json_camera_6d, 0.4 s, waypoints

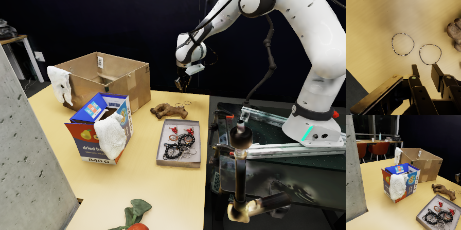R 64 -159 1249, -1 83 56, -68 40 -61, 25. Camera 683, 0 -82 -57
{"arm": {"position": [0.064, -0.159, 1.249], "rotation": [0.730, 0.387, -0.564, -0.684, 0.405, -0.607], "gripper": 0.025}}

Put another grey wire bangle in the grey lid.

{"arm": {"position": [0.049, -0.111, 1.285], "rotation": [0.941, 0.190, -0.281, -0.339, 0.533, -0.775], "gripper": 0.025}}
